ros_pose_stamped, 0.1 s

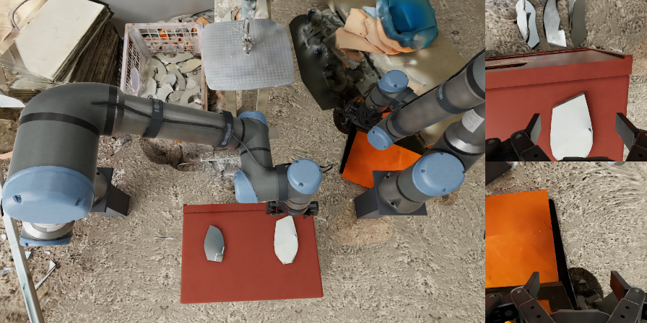R 300 -470 -373, 0 0 -100, 48 88 0, 87. L -98 -143 -226, -11 -4 -99, -3 -100 5, 88. Camera -257 13 656, 36 -1 -93, 1 -100 1
right_pose: {position: {x: 0.2998, y: -0.4696, z: -0.3733}, orientation: {x: -0.248, y: -0.969, z: -0.001, w: 0.001}}
right_gripper: {position: 0.0875}
left_pose: {position: {x: -0.0982, y: -0.1435, z: -0.2259}, orientation: {x: 0.998, y: -0.015, z: -0.053, w: 0.022}}
left_gripper: {position: 0.0876}

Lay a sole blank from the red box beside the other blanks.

right_pose: {position: {x: 0.2995, y: -0.4695, z: -0.3734}, orientation: {x: -0.248, y: -0.969, z: 0.000, w: 0.001}}
right_gripper: {position: 0.0876}
left_pose: {position: {x: -0.1975, y: -0.1359, z: -0.2120}, orientation: {x: 0.992, y: -0.012, z: -0.124, w: -0.003}}
